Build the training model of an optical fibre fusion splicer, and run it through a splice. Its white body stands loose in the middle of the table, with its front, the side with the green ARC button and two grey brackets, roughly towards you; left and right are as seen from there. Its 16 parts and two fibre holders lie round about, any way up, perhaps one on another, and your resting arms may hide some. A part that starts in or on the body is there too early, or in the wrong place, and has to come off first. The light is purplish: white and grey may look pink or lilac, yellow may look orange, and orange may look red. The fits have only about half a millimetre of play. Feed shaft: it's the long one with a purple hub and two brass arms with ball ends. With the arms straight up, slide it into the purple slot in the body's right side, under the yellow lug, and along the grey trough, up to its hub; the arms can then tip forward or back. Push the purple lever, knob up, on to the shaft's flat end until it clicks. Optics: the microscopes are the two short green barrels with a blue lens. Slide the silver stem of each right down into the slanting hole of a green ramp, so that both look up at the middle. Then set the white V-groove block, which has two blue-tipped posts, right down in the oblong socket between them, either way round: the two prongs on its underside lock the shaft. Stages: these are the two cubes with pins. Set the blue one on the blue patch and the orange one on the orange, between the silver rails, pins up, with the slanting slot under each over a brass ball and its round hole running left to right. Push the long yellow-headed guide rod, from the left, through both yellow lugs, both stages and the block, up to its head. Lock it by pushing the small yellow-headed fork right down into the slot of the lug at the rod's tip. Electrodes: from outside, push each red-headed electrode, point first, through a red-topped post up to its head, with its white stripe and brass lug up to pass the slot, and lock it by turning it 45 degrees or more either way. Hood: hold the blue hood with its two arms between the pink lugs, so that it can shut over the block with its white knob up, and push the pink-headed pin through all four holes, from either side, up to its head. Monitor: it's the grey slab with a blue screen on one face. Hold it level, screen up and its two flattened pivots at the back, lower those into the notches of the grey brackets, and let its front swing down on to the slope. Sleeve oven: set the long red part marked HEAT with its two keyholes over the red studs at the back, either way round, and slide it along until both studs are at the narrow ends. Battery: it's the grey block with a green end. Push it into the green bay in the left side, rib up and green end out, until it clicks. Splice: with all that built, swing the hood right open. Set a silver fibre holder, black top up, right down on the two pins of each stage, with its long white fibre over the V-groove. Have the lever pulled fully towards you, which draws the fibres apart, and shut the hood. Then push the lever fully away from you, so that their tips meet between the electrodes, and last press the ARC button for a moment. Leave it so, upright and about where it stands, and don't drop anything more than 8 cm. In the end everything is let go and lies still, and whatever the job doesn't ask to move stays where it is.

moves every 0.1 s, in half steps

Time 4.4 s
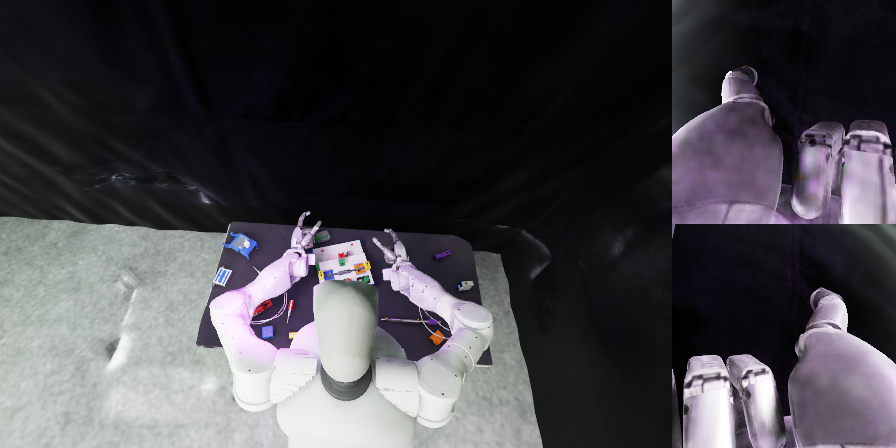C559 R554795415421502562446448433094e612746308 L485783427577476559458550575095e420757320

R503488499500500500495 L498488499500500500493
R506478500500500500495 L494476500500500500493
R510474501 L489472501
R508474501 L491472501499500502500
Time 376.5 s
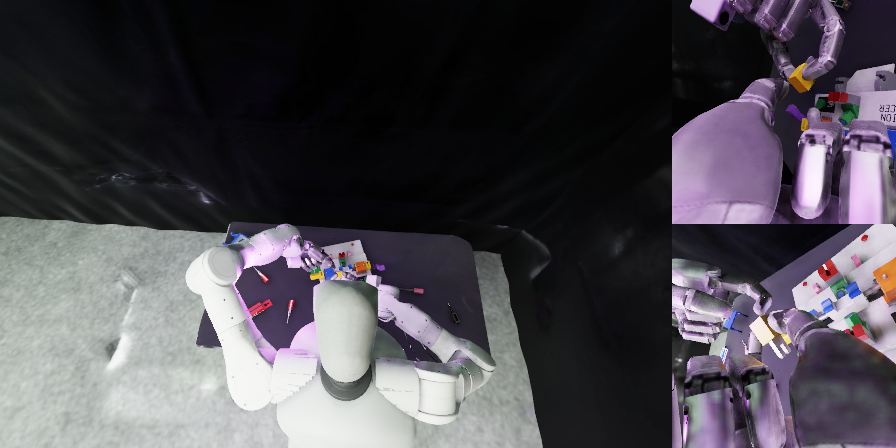C559 R511782367463518591593504537013e613766283 L504779372573533441495590544034e424696331

L511506491
L511504491
L511504493
L508504494
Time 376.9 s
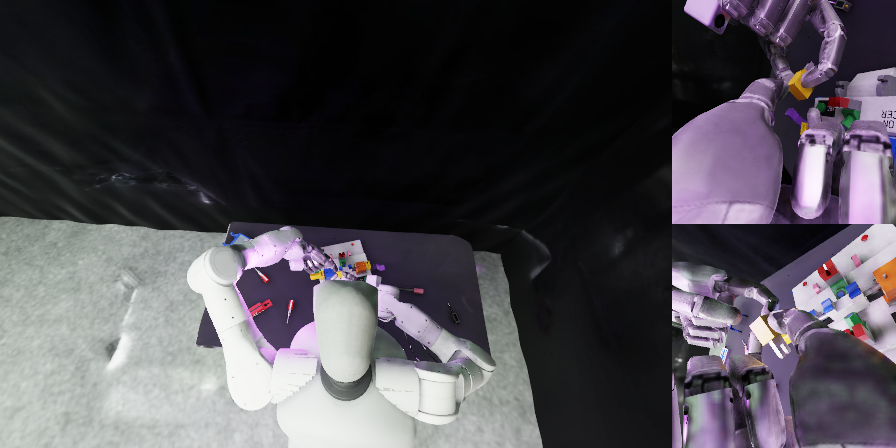C559 R510782367463518591593504537013e613766283 L506780370573533441495590544034e425697331

L508502494
L508502494
L508502496
L506502496
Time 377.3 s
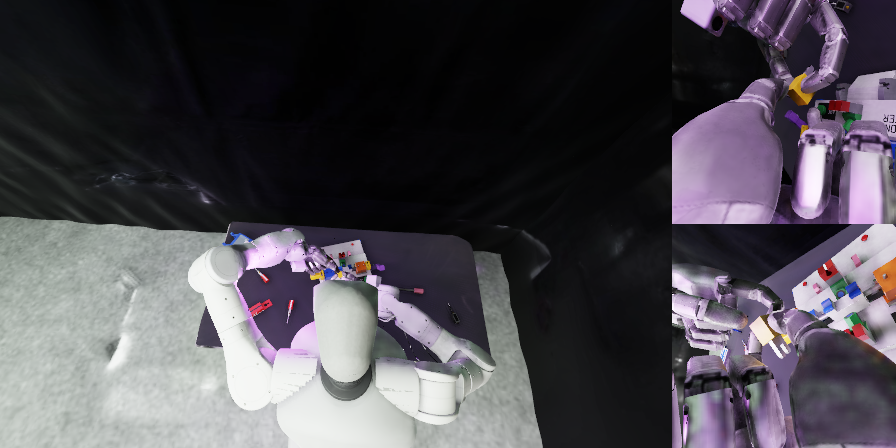C559 R510782367463518591593504537013e613766283 L507780369573533441495590544034e425697332

L506502496
L508502496
L508502496
L506502496
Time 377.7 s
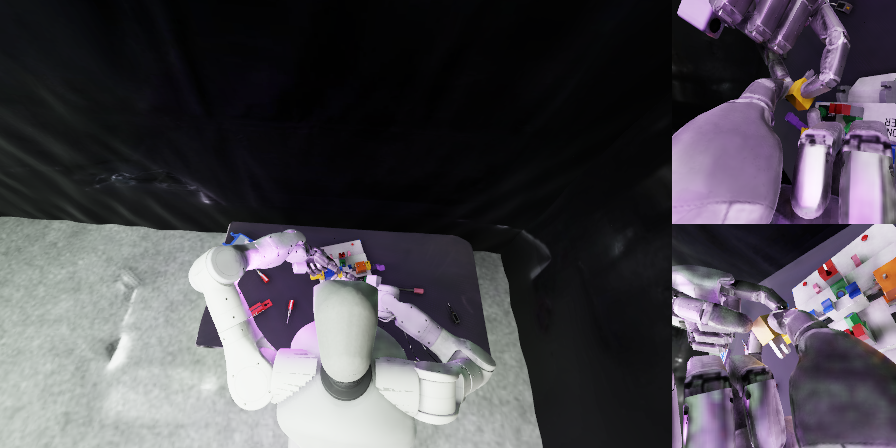C559 R510782367463518591593504537013e613766283 L508781368573533441495590544034e425697332

L505502498
L505502498
L506502496
L506502496
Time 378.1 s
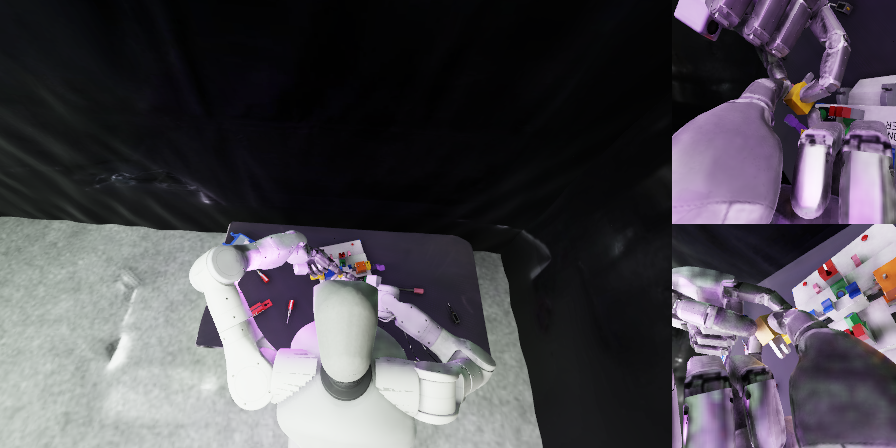C559 R510782367463518591593504537013e613766283 L509781367573533441495590544034e426697332

L508502496
L505502498
L503500499501500498476
L502500501501500498476
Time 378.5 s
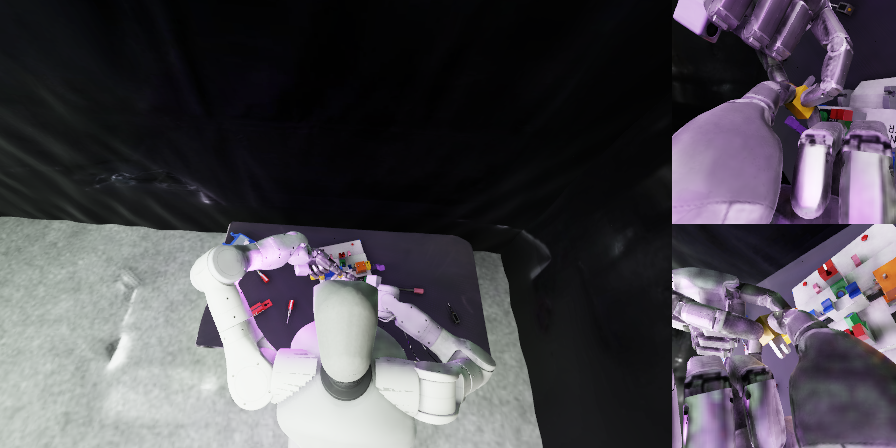C559 R510782367463518591593504537013e613766283 L510782367574533441495590544021e426697332

L500500500502500501494
L500500500502500501495
L500500500500500500495
L500500500500500500495
L500500500500500500505
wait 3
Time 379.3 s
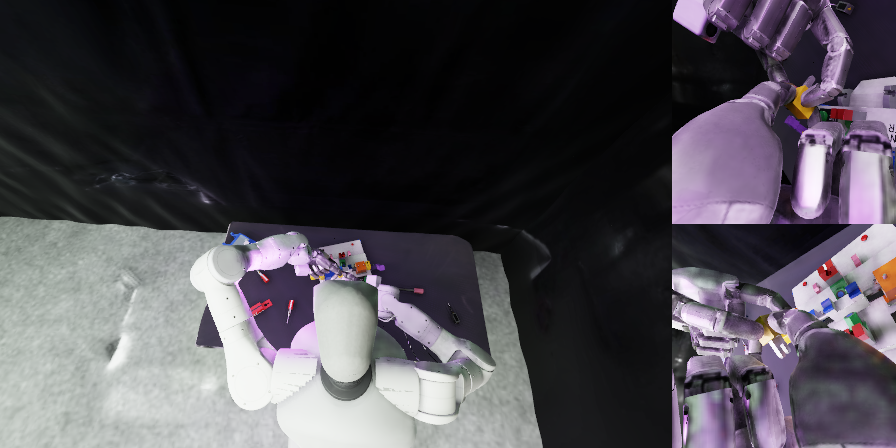C559 R511782367463518591593504537013e613766283 L510782367573533441495590544020e426697332

R500500500500500500517
R500500500500500500517
R500500500500500500507
hold
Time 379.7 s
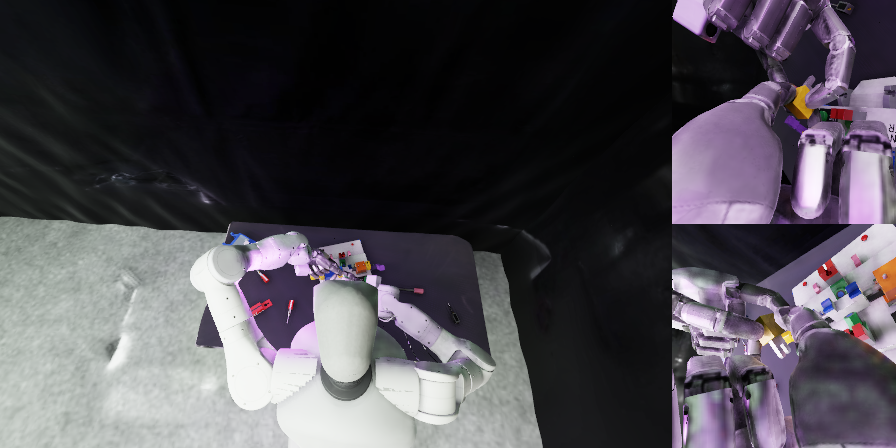C559 R510782367463518591593504537024e613766283 L510782367573533441495590544020e426697332

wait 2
R505498491
R508496484
R506498487
R506498489
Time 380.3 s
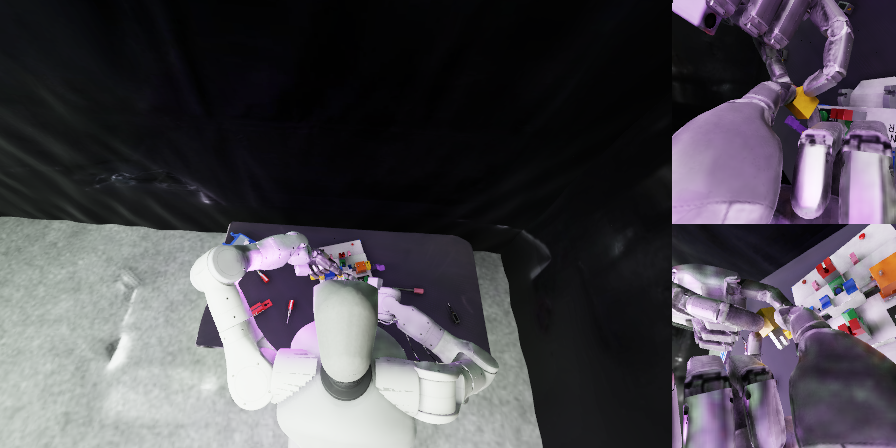C559 R512781364463518591593504537024e614765281 L510782367573533441495590544020e426697332

R506498487
R506498487
R506498489
R503498491
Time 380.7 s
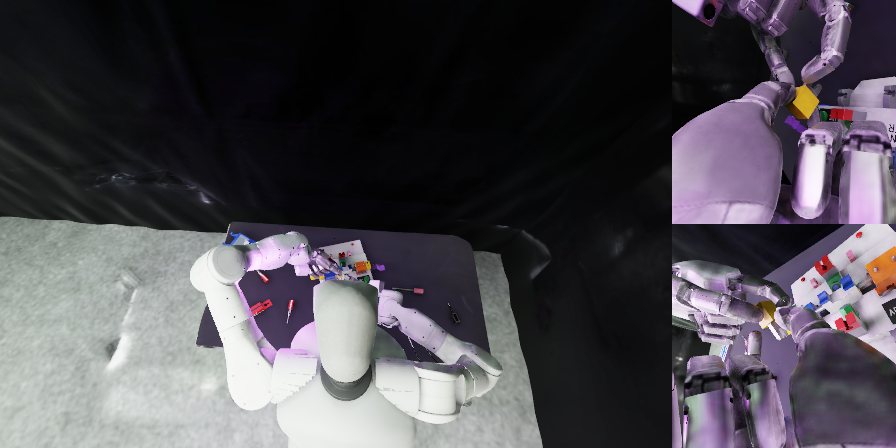C559 R513781361463518591593504537024e616764280 L510782367573533441495590544020e426697332

R503498491
R504500495
R503500497
R504498495
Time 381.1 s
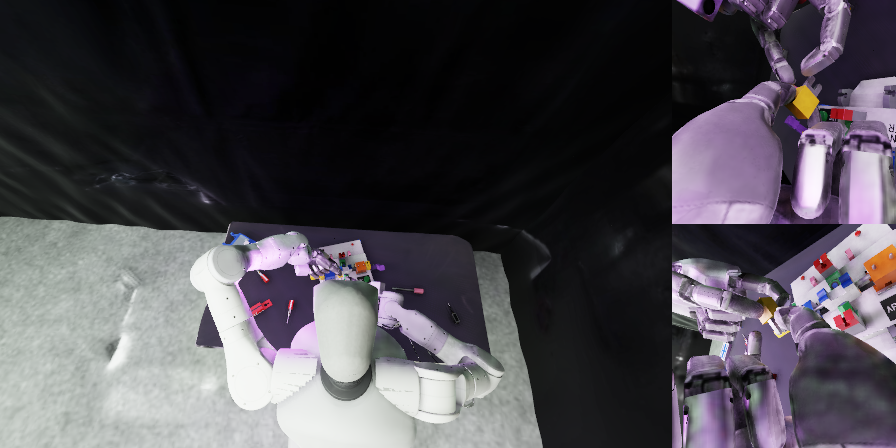C559 R513780360463518591593504537024e617764279 L510782367573533441495590544020e426697332

R504498493
R503500492
R502500494
R504498495
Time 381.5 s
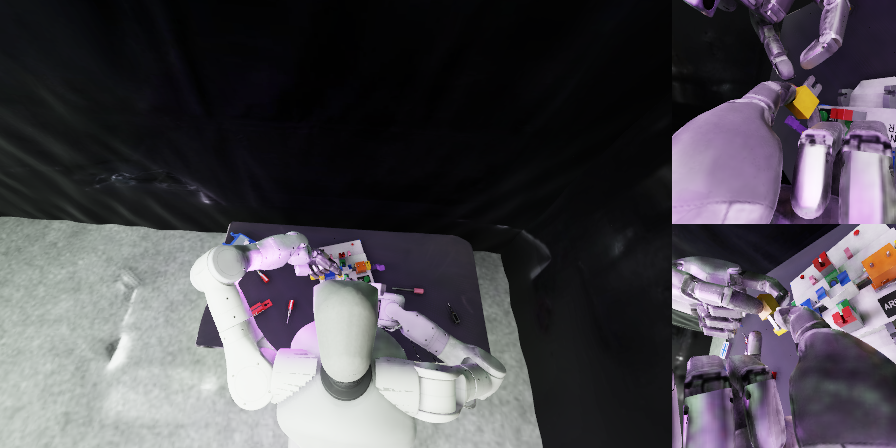C559 R514780359463518591593504537024e618763278 L510782367573533441495590544020e426697332

R504498493
R503500492
R502500494
R504498495
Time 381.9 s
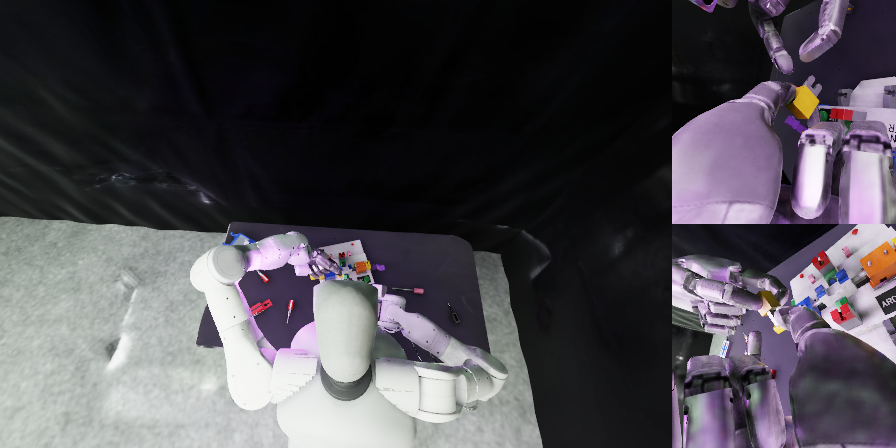C559 R514780357463518591593504537024e619762277 L510782367573533441495590544020e426697332

R504498493
R502498494
hold
hold
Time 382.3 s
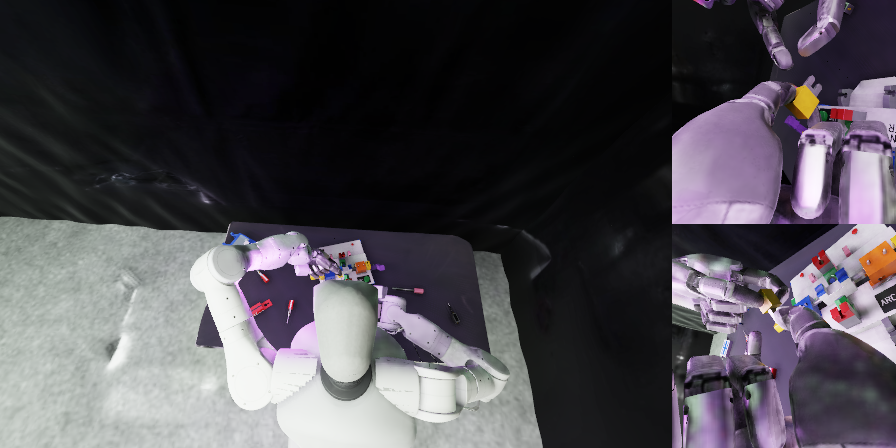C559 R515780356463518591593504537024e619762276 L510782367573533441495590544020e426697332

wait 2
L508504507508502503500
L518508515515502505500
L522508516516502503500
L520508515516502503500
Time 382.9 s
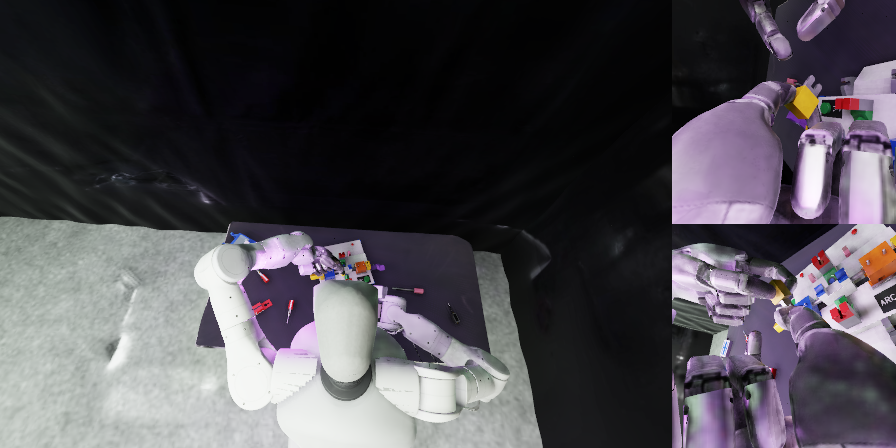C559 R515780356463518591593504537024e619762276 L514783369572541444493585553020e429696333

L514506509511502504500
L514506509511502504500
L518508515515502505500
L522508516515502505500
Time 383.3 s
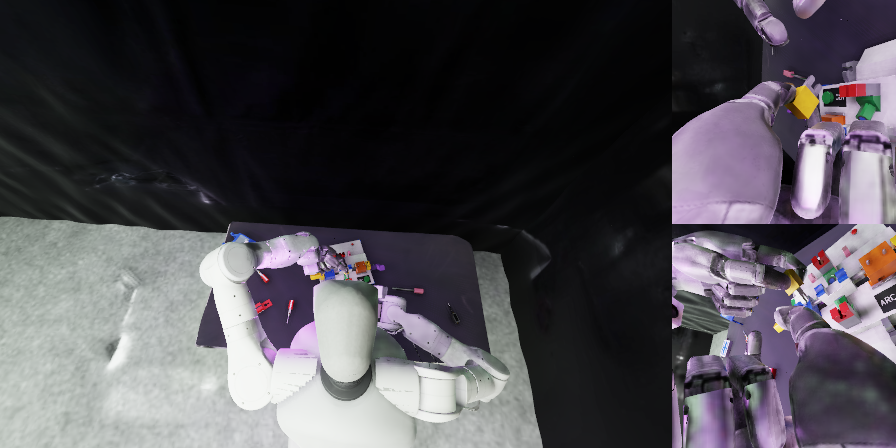C559 R515780356463518591593504537024e619762276 L517785372569549447491578561020e433696335

L523508514515502505500
L514506509509502503500
R509508503498498499500 L509504505508502503500
R519516506497498501500 L510504508509502503500
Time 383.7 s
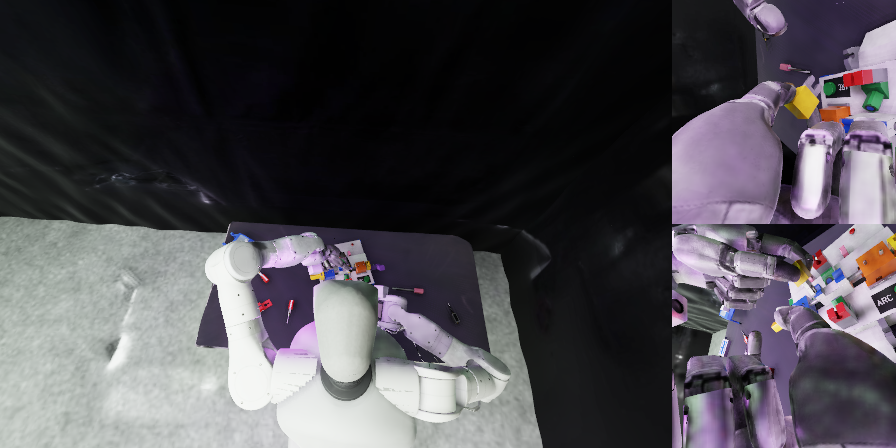C559 R515780357462519591593504538024e620761276 L520786374567555450490574567020e436696336

R519518506497498503500 L512504508510502501500
R519518506 L512504508508500501500
R519518506495498502500 L512506508508500503500
R519518506 L512506508509502503500
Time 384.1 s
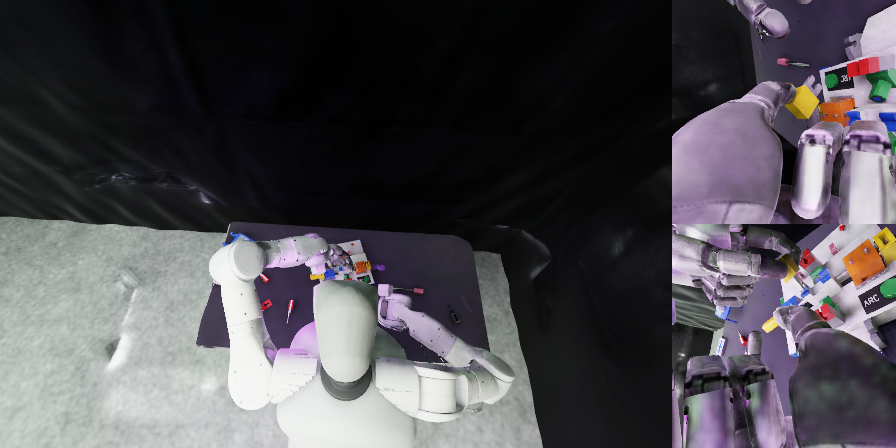C559 R520784358461520590592506538024e621759275 L522787376566559454489569572020e438695336

R519518506497498503500 L512504508509502503500
R517516506 L510504508508502503500
R516516508497498501500 L510504508508502503500
R518518508495498502500 L512504508509500503500
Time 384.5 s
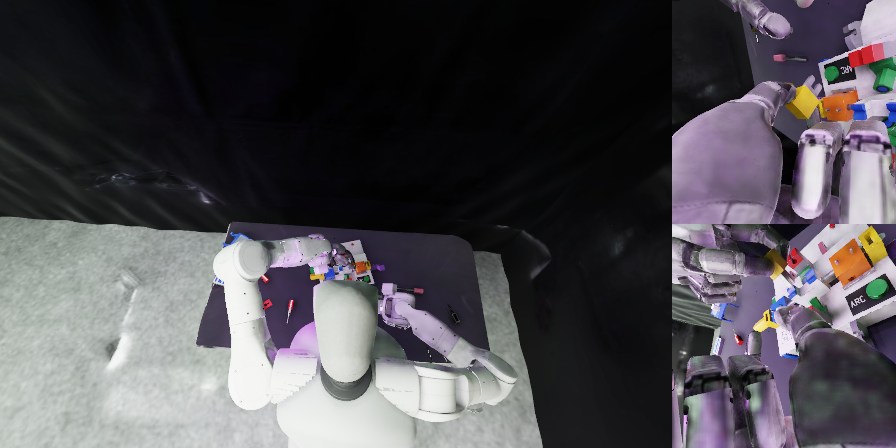C559 R524789360460522589591509539024e623758274 L525788378564564457488563577020e441695337

R521516507 L512504508509500503500
R519516506497498501500 L511506506508502503500
R519518506497498503500 L510506508509502503500
R519516506497498503500 L512504508509502503500
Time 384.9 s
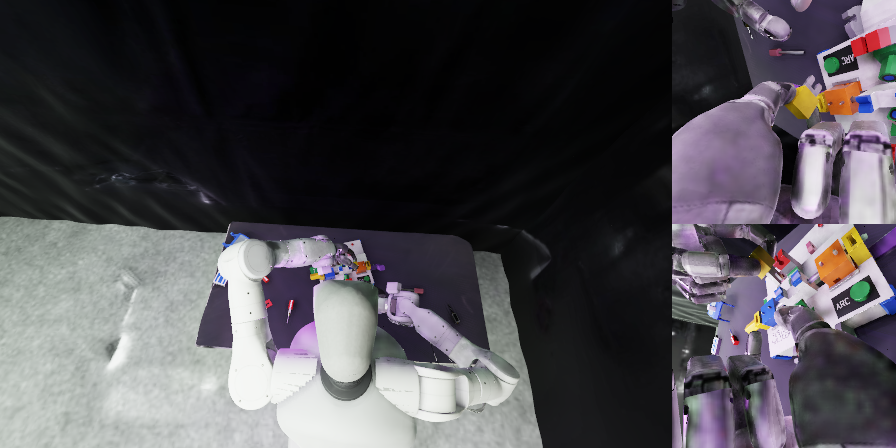C559 R528792362459523588591511540024e623757274 L527789379562568461487558580020e444695337

R519518506496498501500 L512504508508502501500
R517516506 L510504508508502501500
R516514508497500503500 L510504508509500503500
R518516508497498503500 L512504508509500503500
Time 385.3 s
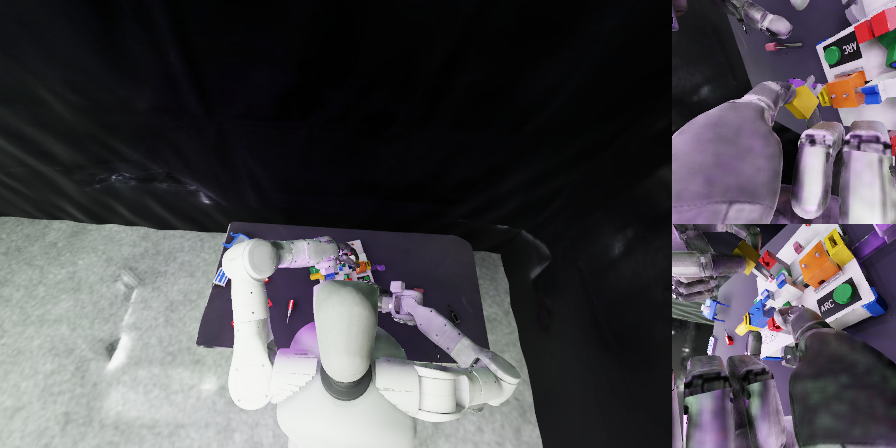C559 R533796363458525587591513540024e624757274 L530790381561572465487552585020e447696338

R519518506497498503500 L513506506508502503500
R519516506497498503500 L512506508508502503500
R519516506497498503500e506490508 L512506508509502503500
R519518506497498503500e505490510 L510504508509502503500
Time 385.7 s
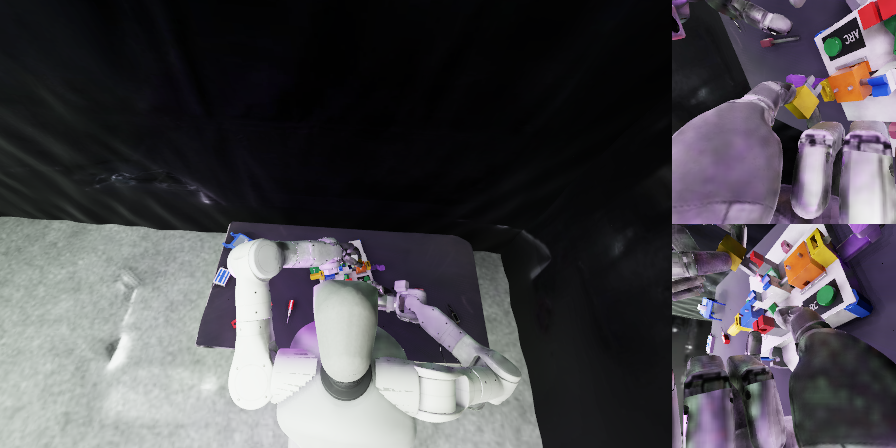C559 R536799364456526586590516541024e624756274 L532791383559574469487547588020e450696339

R520516509497498501500 L510504508509500503500
R516514508496498501500 L510506508508500503500
R516514508 L510506508508502503500
R517516506497500503500 L510504508509502503500
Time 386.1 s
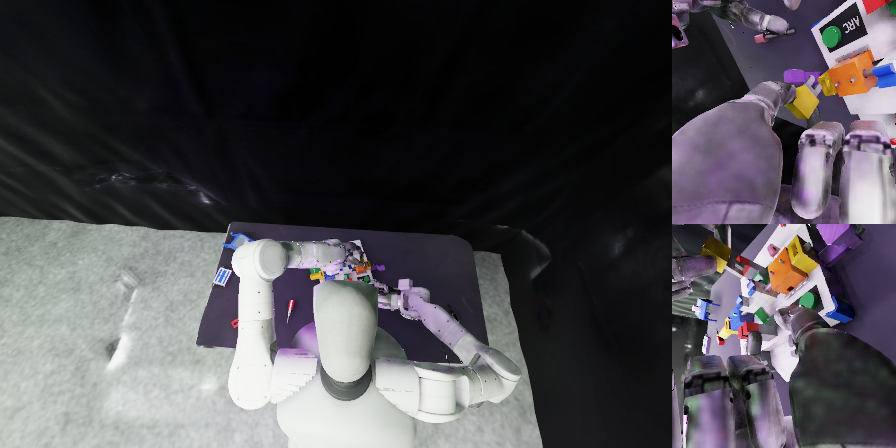C559 R541803367455528585589518541024e624755276 L534792385557578474487540591020e453697339

R517518506496498505500 L512504508509500503500e502512505
R519518506 L512506508509500503500e501516504
R519516506497498503500 L510506508508502503500
R517516506 L510506508508502503500
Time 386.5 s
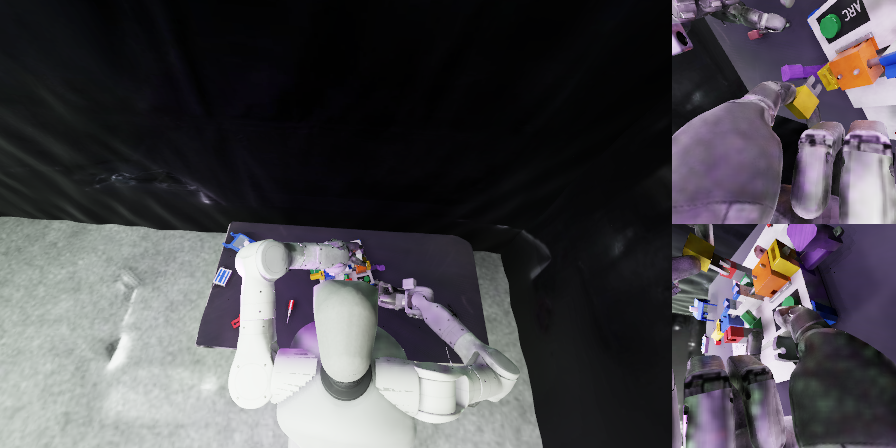C559 R546807368454529584588521542024e624756276 L537793386555581478487534593020e454699340

R515514507497498501500 L510504508508500503500
R515514507495498502500e500494513 L510504508508500503500
R509508503e502492511 L507504504
L507506504506502502500e499514504
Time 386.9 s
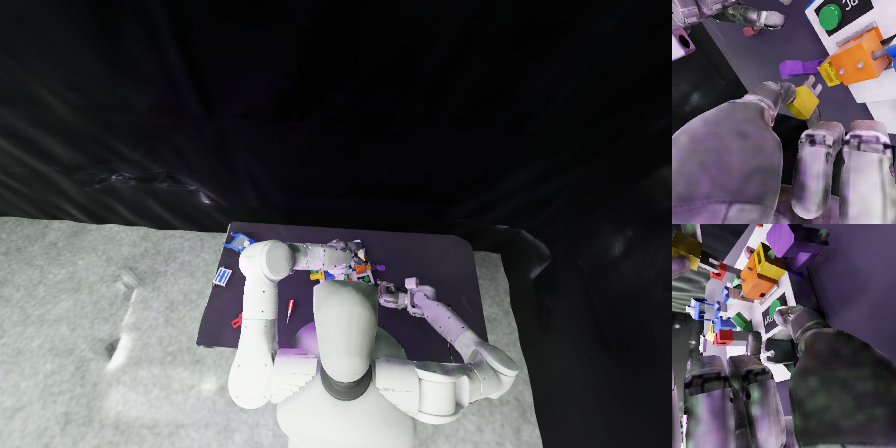C559 R548810369452530583588523542024e623755278 L539794388554583482487529595020e457700340

L509508510509502503500e501518504
L509510510509500503500
L511508506508500503500
L511508506508502503500
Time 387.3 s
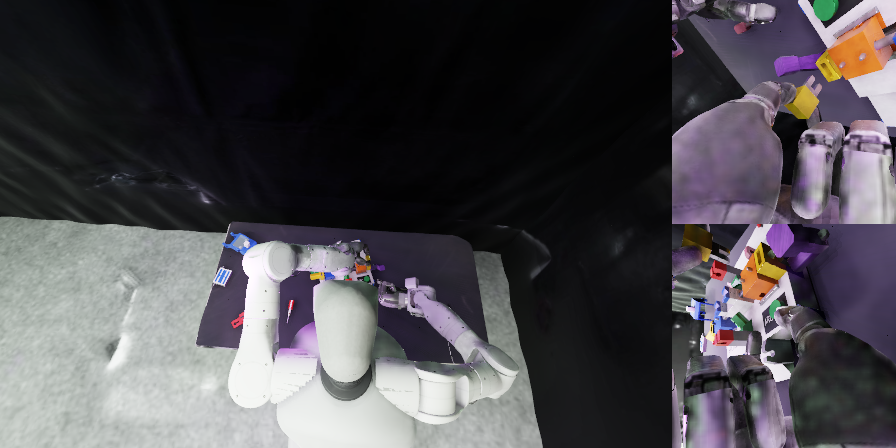C559 R548810369452530583588523542024e623755278 L541796389552585487487522597020e458702341

L508506507508502503500
L507506504
L507506504506500502500e499514504
L505504504e495514502
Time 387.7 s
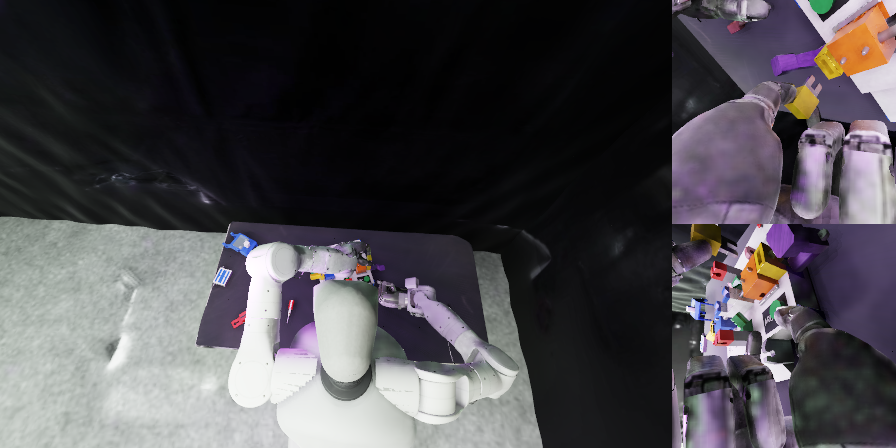C559 R548810369452530583588523542024e623755278 L542797390550586490488518598020e460704341

L501504503
L499506502
L500508500
L500508500
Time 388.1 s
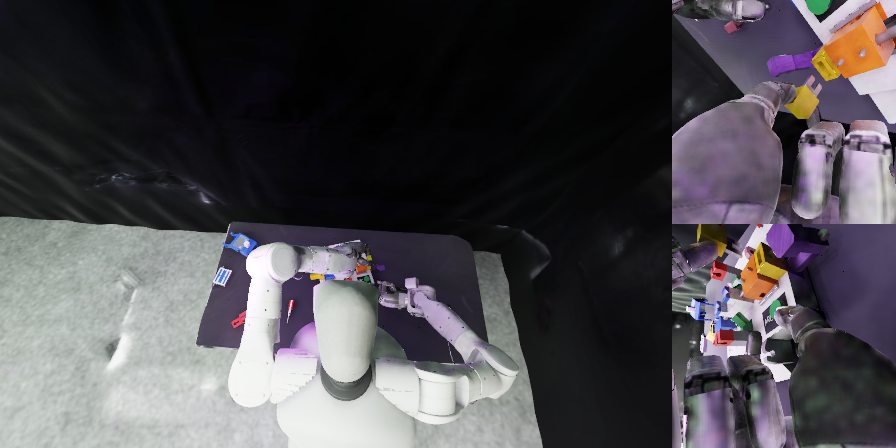C559 R548810369452530583588523542024e623755278 L542799391550586491487518598020e460705341

L502506501
L502506501
L502506501
L502508501
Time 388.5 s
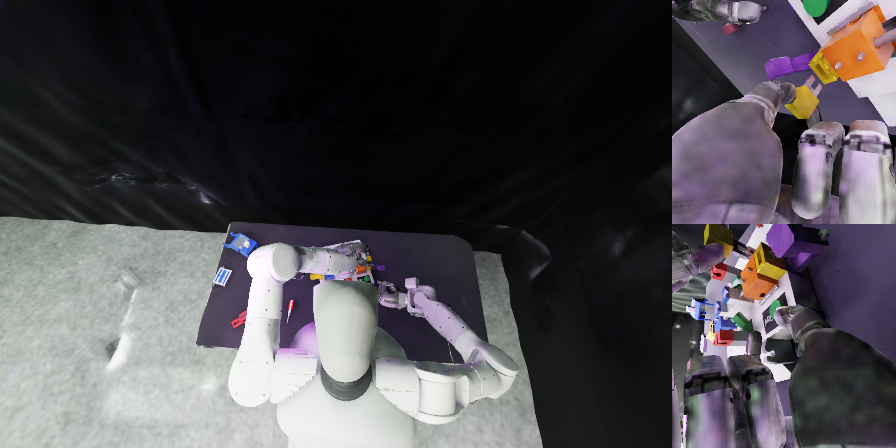C559 R548810369452530583588523542024e623755278 L542800391550586491487518598020e460707342

L500508500
L500506500e492514504
L502506501e492514504
L500504500
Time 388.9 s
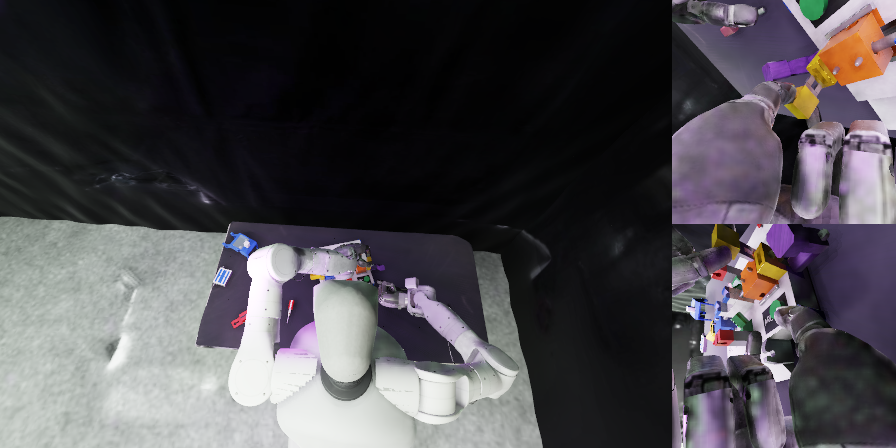C559 R548810369452530583588523542024e623755278 L543802391550586491488518598020e460709342

hold
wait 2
L500504500504500499500
L500510500510498497500
L500508500
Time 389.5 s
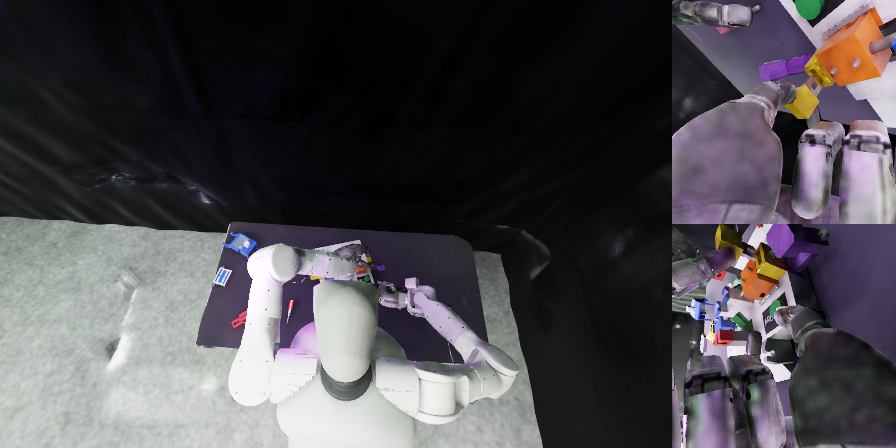C559 R548810369452530583588523542024e623755278 L543803391551586495487514598020e460710342

L501506498
L500506500
L500508500
L500508500
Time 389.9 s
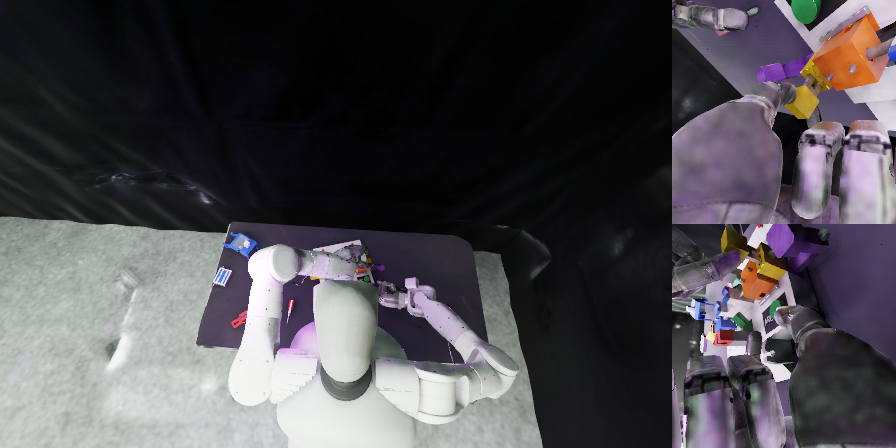C559 R548810369452530583588523542024e623755278 L542804391551586495487514598020e460711342

L503506499
L503504499
L500506500
L500508500e493514502
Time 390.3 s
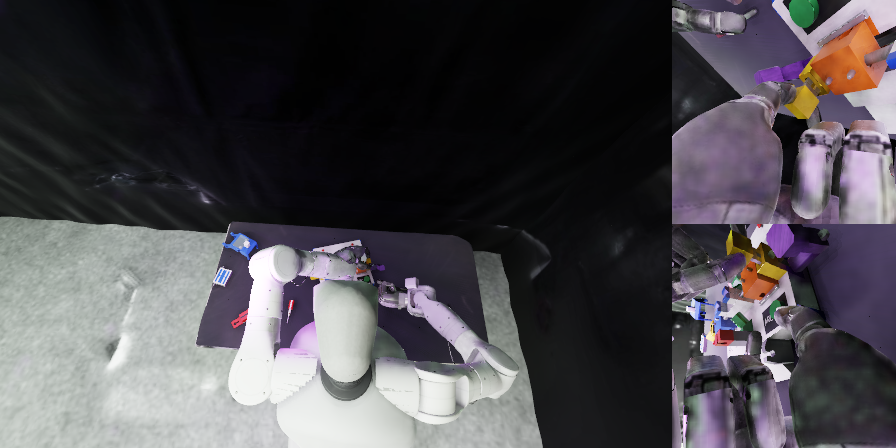C559 R548810369452530583588523542024e623755278 L543805391551586495487514598020e460712342

L500508500e493514502
L500506500
L500506500
L500508500
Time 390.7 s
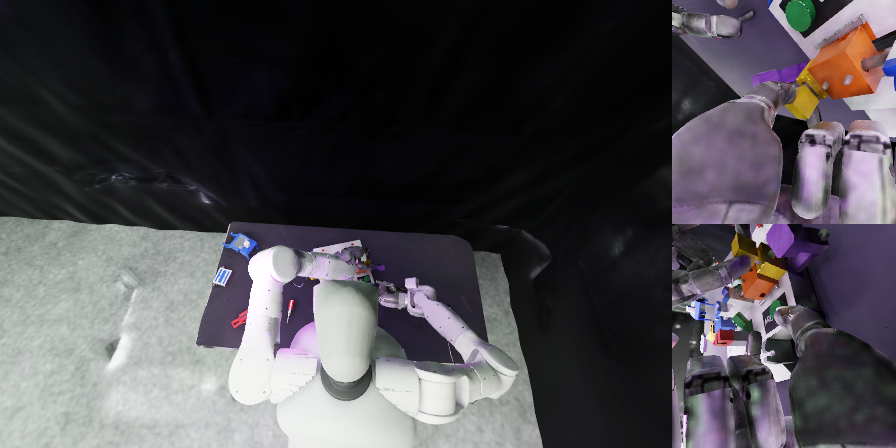C559 R548810369452530583588523542024e623755278 L543807391551586495487514598020e459714343

L500508500
L500508500
L500508500
hold
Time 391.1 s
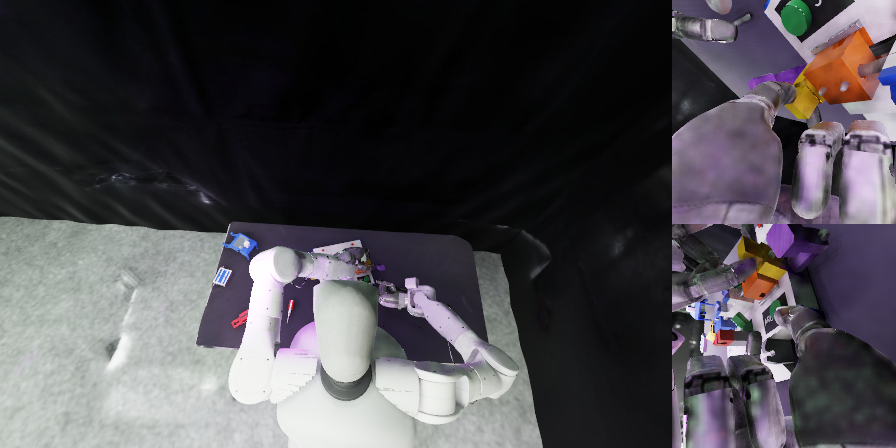C559 R548810369452530583588523542024e623755278 L543808391552586495487514598020e460715343

hold
hold
hold
L500500500500500500517
L500500500500500500517
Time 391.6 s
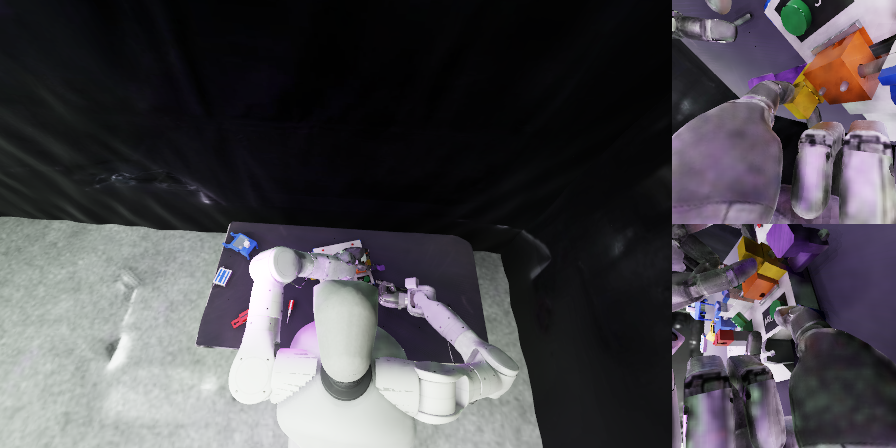C559 R548810369452530583588523542024e623755278 L543808391552586495487514598027e460715343

L500502500500500500507
hold
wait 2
L494490500
L489478502
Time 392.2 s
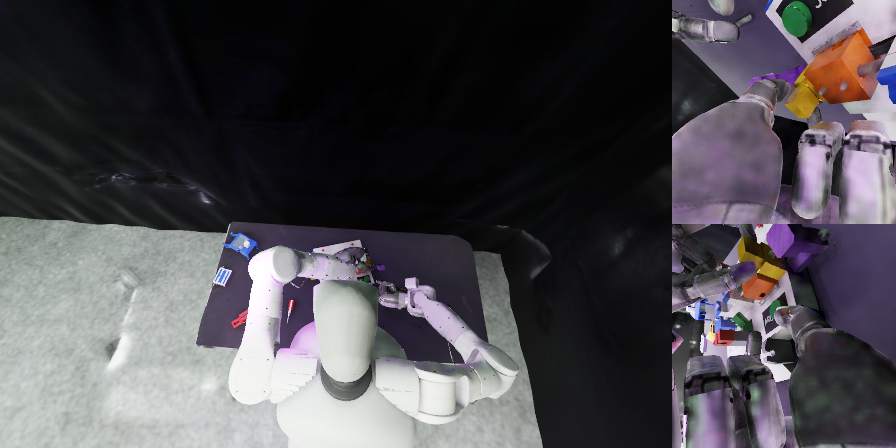C559 R548810369452530583588523542024e623755278 L542807391551586495487514598030e459714343

L490484503
L491486501
L487480502
L484476503
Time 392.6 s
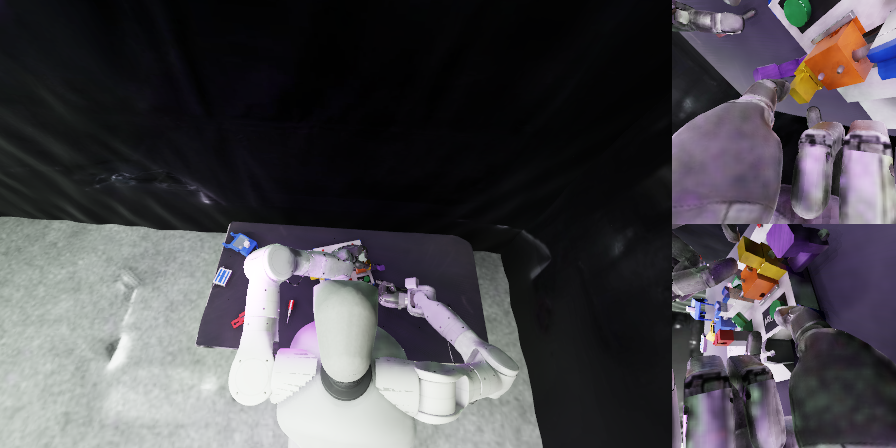C559 R548810369452530583588523542024e623755278 L540803391551586495487514598030e457711342

L487478502
L493488502
L497498501
hold
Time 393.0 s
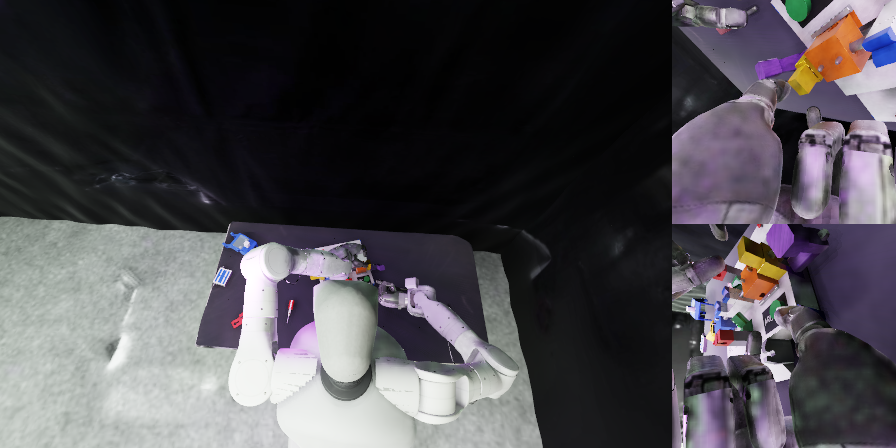C559 R548810369452530583588523542024e623755278 L538801391552586495487514598030e455708342

hold
L487498500499502502540
L475496498501502504540
L473494499501502503531
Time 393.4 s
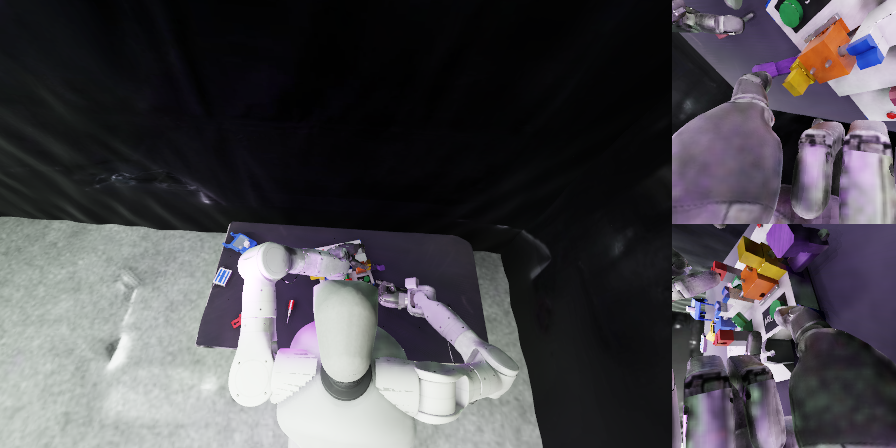C559 R548810369452530583588523542024e623755278 L536801391550586494488514598067e453707342

L473494499501502503517
L473494499501502504507
L475494500501502504500
L475494500503504503500
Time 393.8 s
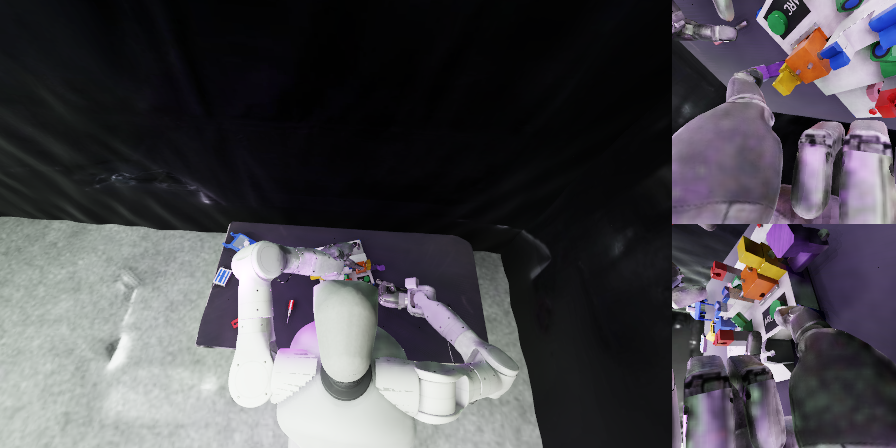C559 R548810369452530583588523542024e623755278 L529800390547588494489513599083e450704341

L479494499
L478494501501502503500
L475494500501502504500e498478495
L475494500e498478493
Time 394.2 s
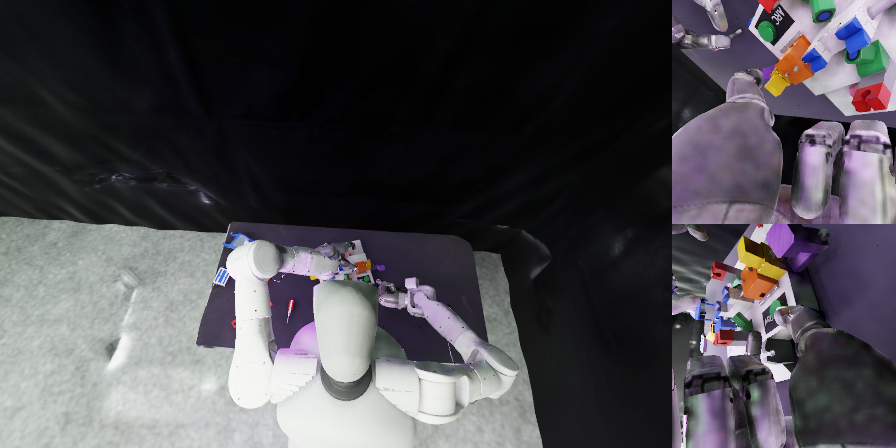C559 R548810369452530583588523542024e623755278 L524799390545589494490512599083e447701340

L475494498501502504500
L473494499502502505500
L473494499503502503500
L475494500501502503500
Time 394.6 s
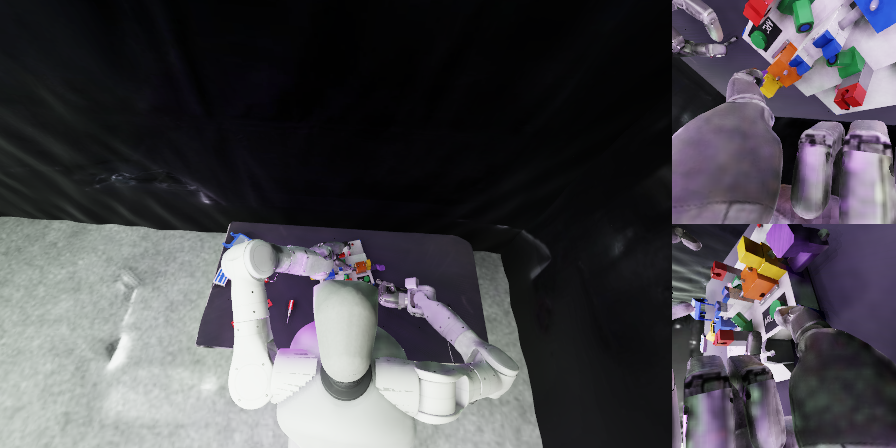C559 R548810369452530583588523542024e623755278 L518798390542590494491511599083e445698338

L481496500501502503500
L479498499501504503500
L475496498501504504500
L473496499
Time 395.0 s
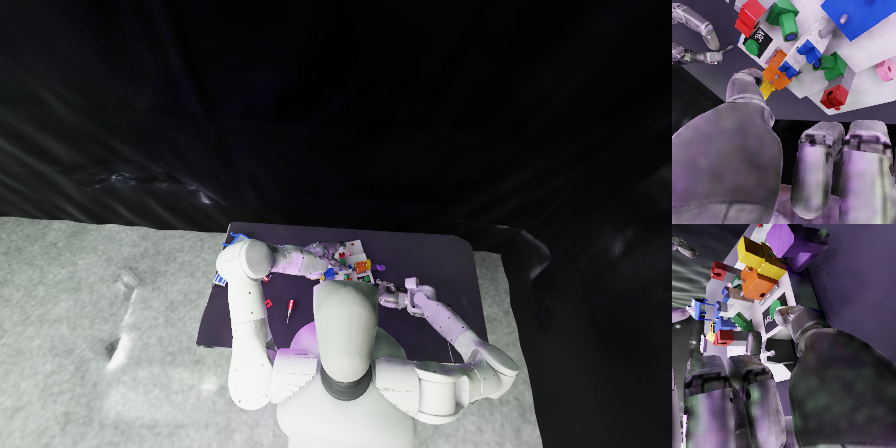C559 R548810369452530583588523542024e623755278 L513797389540592493493510599083e443695337

L473496499501502503500
L473496499502502505500
L475496500502502505500
L473496499501502504500
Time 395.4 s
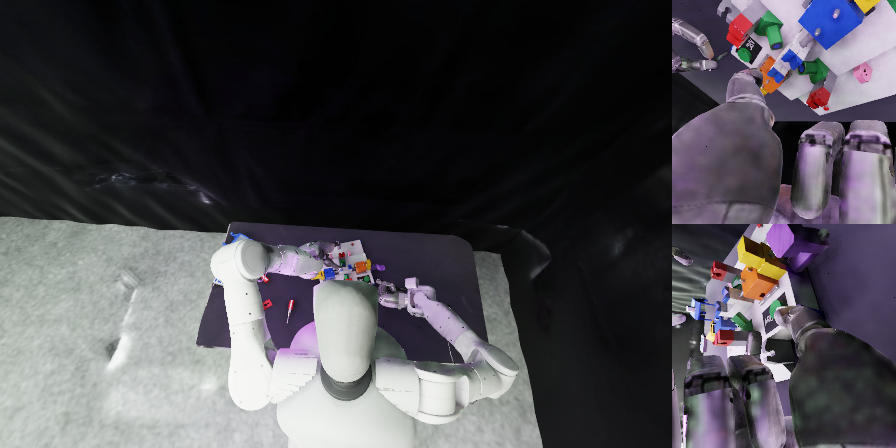C559 R548810369452530583588523542024e623755278 L507797389536593494494509599083e440693336

L480496497
L482498498501502503500
L475498498501504503500
L473498499501504503500
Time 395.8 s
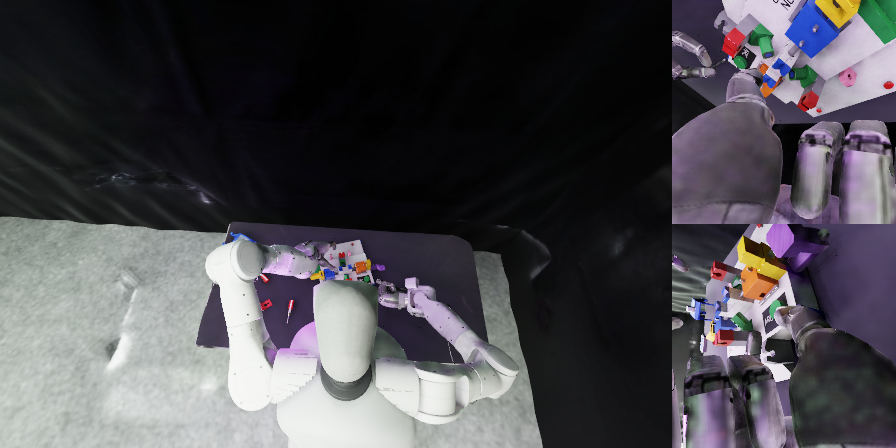C559 R548810369452530583588523542024e623755278 L503796389535594494496508600083e438692335

L473498499501502504500
L473498499501502504500
L473498499503504503500
L473498497503504503500
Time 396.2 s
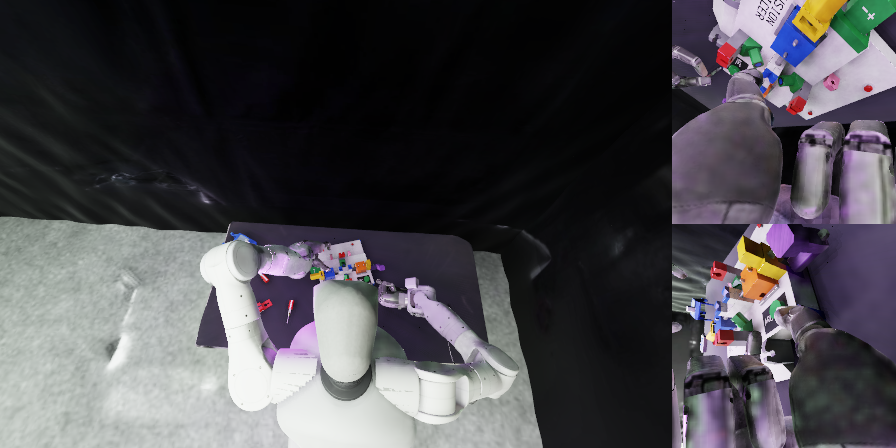C559 R548810369452530583588523542024e623755278 L496796388531595494498507600083e436690333

L481498500
L481498500501502503500
L475500498501502504500
L473500497501502504500
